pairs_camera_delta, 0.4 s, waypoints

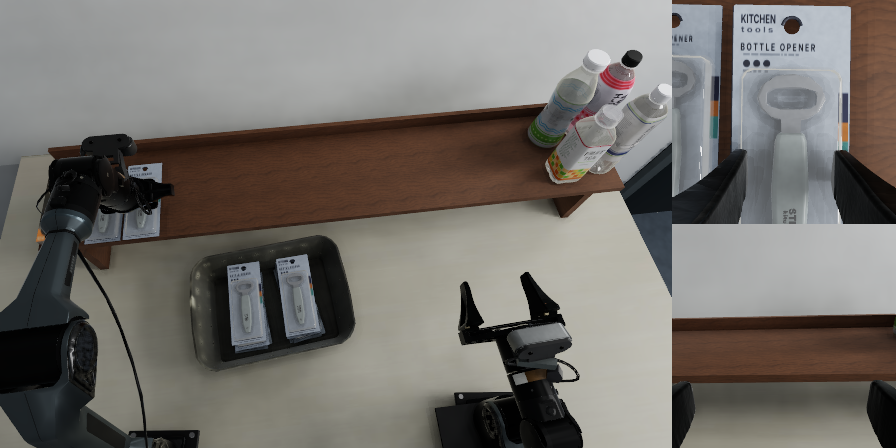R 261 102 695, -17 -88 44, 98 -13 12, 100. L -375 -46 819, -9 8 99, 99 -11 9, 46. Camera 902, 2 -45 -89

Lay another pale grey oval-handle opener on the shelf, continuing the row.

R: position x=+0 y=+0 z=+0 | L: position x=-10 y=-10 z=+0 rotation rx=+0.4 ry=+0.6 rz=+0.2 grip=-10
